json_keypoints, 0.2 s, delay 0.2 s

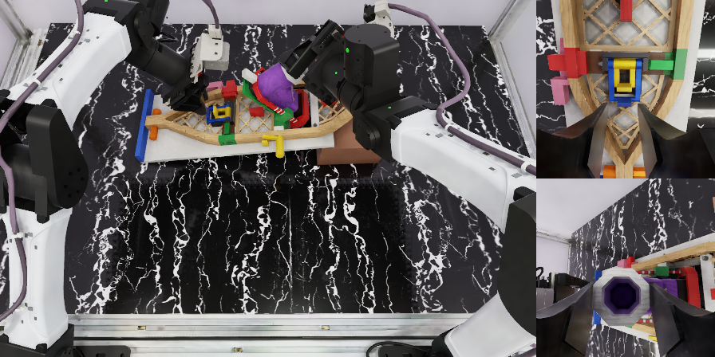R 474 -72 199, 87 35 -34, 0 -70 -71, 53. L 474 107 94, 2 -68 -73, -100 -1 -2, 29. Camera -10 -11 724, 45 -1 -89, 0 -100 1
{"right": {"points": [369.4, -114.4, 239.5, 474.1, -46.8, 224.7, 474.2, -98.1, 172.4]}, "left": {"points": [471.9, 188.4, 181.9, 449.5, 106.4, 93.6, 498.8, 106.9, 94.4]}}

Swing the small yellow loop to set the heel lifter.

{"right": {"points": [369.4, -114.4, 239.5, 474.1, -51.4, 220.1, 474.1, -93.5, 177.0]}, "left": {"points": [473.3, 176.1, 168.1, 447.9, 93.0, 81.7, 497.7, 92.7, 81.7]}}
